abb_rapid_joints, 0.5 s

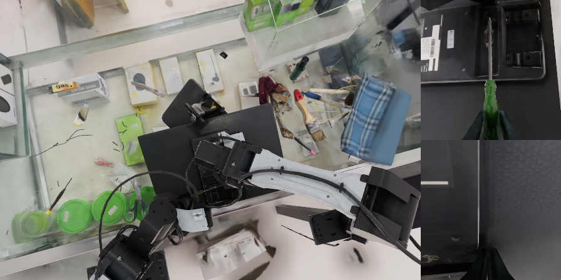R joints 55 110 77 -62 3 52, 195 -46 49, -1 -10 -99, 5 -99 10, 4. L joints -49 52 23 -18 5 45, 162 100 91, 38 -57 -73, -90 -4 -43, 10. Camera 154 48 842, 18 -4 -98, -22 -98 0
T_ROB_R: MoveAbsJ [55.2,110.0,76.8,-61.7,2.9,52.3], vmax, fine, tool0;
T_ROB_R: g_MoveTo 3.8;
T_ROB_L: MoveAbsJ [-49.0,51.8,22.9,-18.5,5.0,44.9], vmax, fine, tool0;
T_ROB_L: g_MoveTo 10.4;

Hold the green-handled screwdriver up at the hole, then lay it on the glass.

T_ROB_R: MoveAbsJ [54.0,104.4,70.5,-54.9,2.1,51.0], vmax, fine, tool0;
T_ROB_R: g_MoveTo 0.4;
T_ROB_L: g_MoveTo 0.0;
